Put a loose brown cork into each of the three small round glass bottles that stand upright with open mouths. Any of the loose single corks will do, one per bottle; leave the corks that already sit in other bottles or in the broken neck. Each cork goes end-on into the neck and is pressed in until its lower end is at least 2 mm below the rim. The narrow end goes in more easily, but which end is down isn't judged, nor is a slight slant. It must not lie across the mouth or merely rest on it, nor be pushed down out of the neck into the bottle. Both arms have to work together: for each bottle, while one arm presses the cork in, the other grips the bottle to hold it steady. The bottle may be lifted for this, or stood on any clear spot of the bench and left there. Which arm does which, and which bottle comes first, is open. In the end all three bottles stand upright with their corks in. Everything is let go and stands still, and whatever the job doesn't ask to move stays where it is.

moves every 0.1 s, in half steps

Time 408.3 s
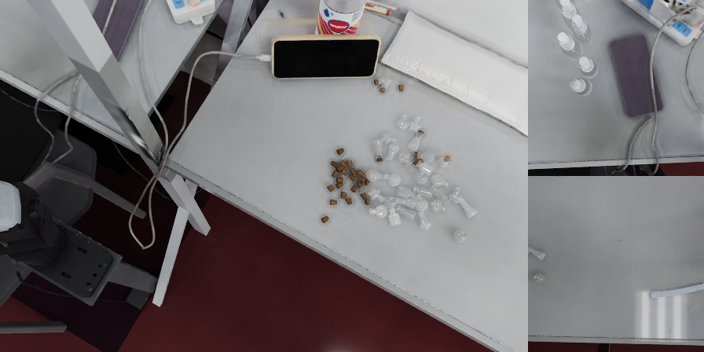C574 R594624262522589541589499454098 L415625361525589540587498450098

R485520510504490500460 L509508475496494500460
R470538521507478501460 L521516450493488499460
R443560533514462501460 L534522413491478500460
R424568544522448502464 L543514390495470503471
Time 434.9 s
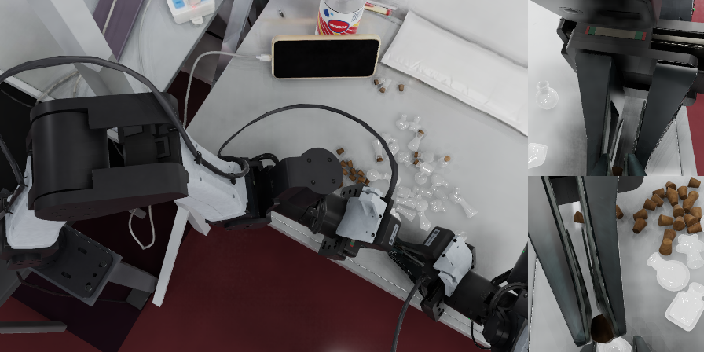C574 R542696279430544556562501578016 L543688277588532464462500407007

L501504502
L501504502
hold
hold
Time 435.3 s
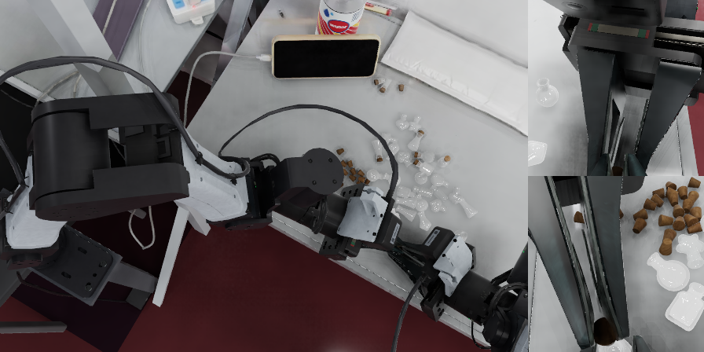C574 R542696279430544556562501578016 L543688277588533465463499407007

hold
L500494500499500498500
L503488501497500495500
L504484500496498493500
L505478502497498490500
L505484502498498492500
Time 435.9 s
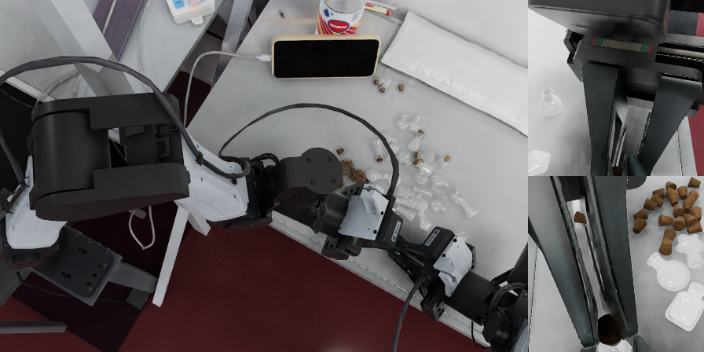C574 R542696279430544556562501578016 L544686277589529465463499407007

L500496500498500496500
L497508499
L497512499499500503500
L498510501
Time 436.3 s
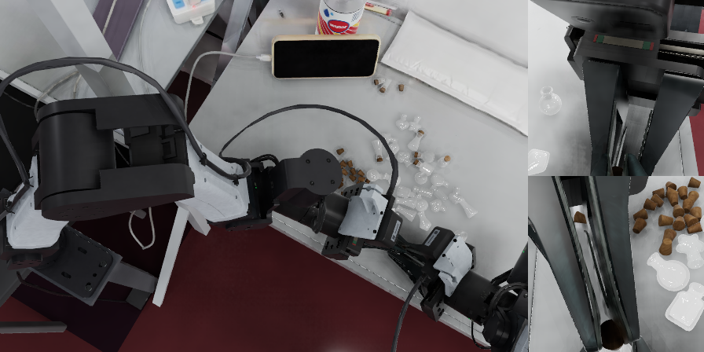C574 R542696279430544556562501578016 L544687277589529465464498407007

L498506501
L497508499
L497510499
L497508499501500502500
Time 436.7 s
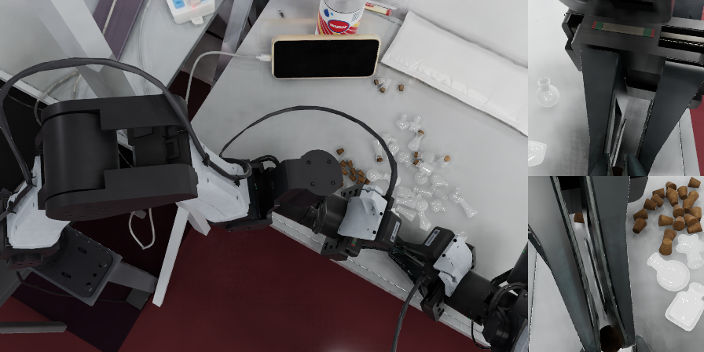C574 R542696279430544556562501578016 L544689277588531465464497407007

L497506499
L497506499
L497510499501500502500
L497512499
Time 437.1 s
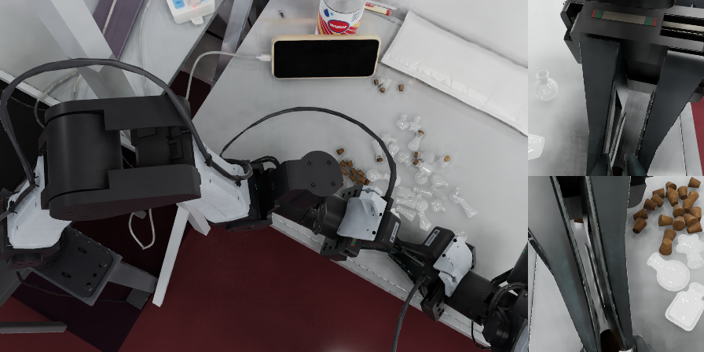C574 R542696279430544556562501578016 L543690277588532465464497407007

L497510499499500503500
L496510497
L496510497
L496512497
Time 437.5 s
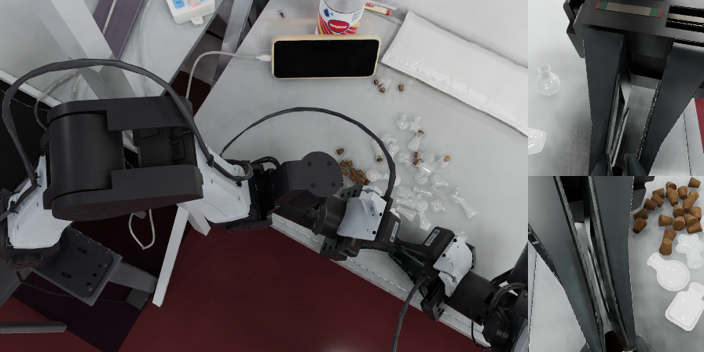C574 R542696279430544556562501578016 L543691278588532466465496406007

L495516498499502503500
L500500500500500500500
hold
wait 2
L500500500500500500523
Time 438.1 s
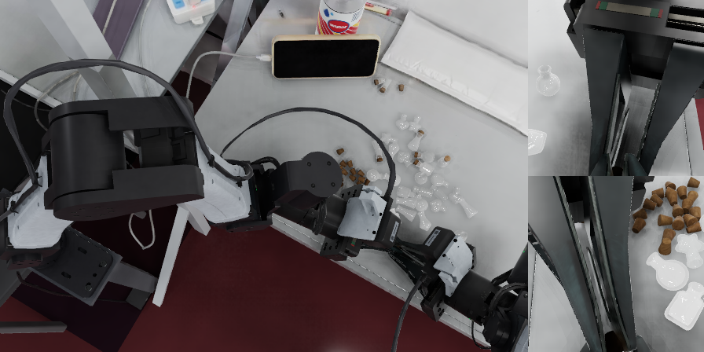C574 R542696279430544556562501578016 L544691278589532466466497406012

L500500500500500500523
L497500495500504500513
L495500482498508501500
L495500482498508501500
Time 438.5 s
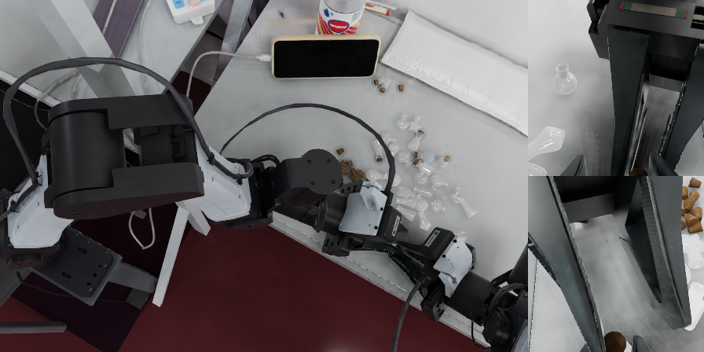C574 R542696278430544556562501578016 L544691280590532469468498405029

L495500482498508501500
R501500502499500498523 L500490484499508498500
R501500502499500498523 L506480485498508496500
R503490505502500499513 L507464492499504494500
